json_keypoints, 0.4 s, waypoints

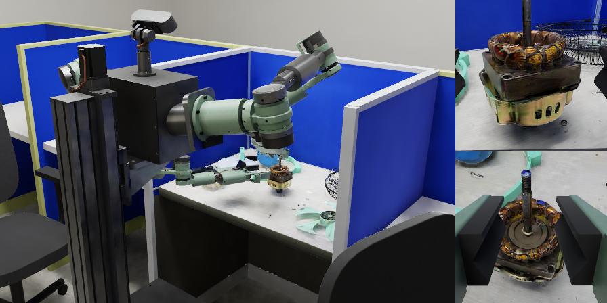R 514 -91 174, 79 24 -56, 29 -96 -1, 31. L 486 -46 106, 91 -42 -4, -42 -91 1, 73. Camera -1035 -1150 871, 72 61 -34, 65 -76 0
{"right": {"points": [418.4, -119.8, 241.0, 506.3, -66.4, 174.2, 520.9, -114.9, 173.9]}, "left": {"points": [377.7, 4.6, 110.9, 466.6, -88.4, 106.0, 506.0, -3.9, 105.5]}}

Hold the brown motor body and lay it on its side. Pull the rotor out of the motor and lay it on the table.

{"right": {"points": [449.0, -106.0, 230.8, 537.4, -55.3, 163.8, 550.5, -97.5, 163.6]}, "left": {"points": [423.4, -9.8, 103.0, 511.0, -104.3, 97.4, 551.9, -19.2, 97.2]}}
